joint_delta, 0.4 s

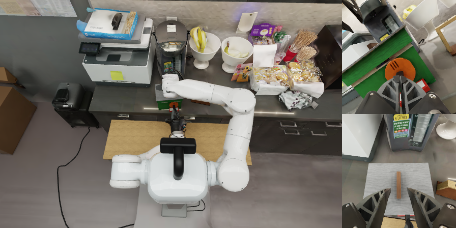R joints 19 -75 -10 -90 159 16 -72, 522 53 199, 58 7 -82, 11 -99 0, 25. L joints 75 -72 -22 -101 -8 33 70, 448 19 60, 99 11 0, 9 -81 -57, 0. Camera -162 16 1101, 49 2 -87, 3 -100 -1

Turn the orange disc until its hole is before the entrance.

R500500500500500500500501 L511501504490506504508540
